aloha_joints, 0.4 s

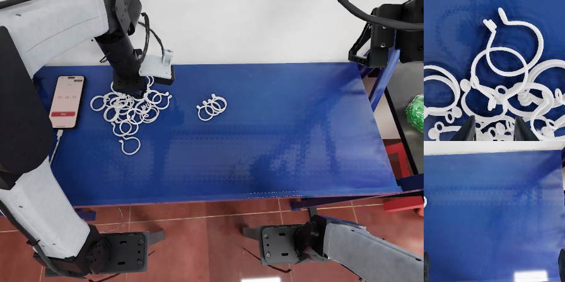R joints -13 77 97 -84 -6 -10, 271 -277 304, 45 0 -89, -2 -100 -1, 98. L joints -11 118 90 -61 0 74, 384 156 50, 2 0 -100, -100 -9 -2, 31. Camera 51 -1 556, 34 -5 -94, -4 -100 3
[-0.186, 2.056, 1.562, -1.060, 0.001, 1.292, 0.32, -0.230, 1.337, 1.697, -1.472, -0.101, -0.183, 1.00]

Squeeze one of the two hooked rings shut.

[-0.189, 2.089, 1.532, -1.014, 0.000, 1.297, 0.30, -0.230, 1.337, 1.697, -1.472, -0.101, -0.183, 1.00]
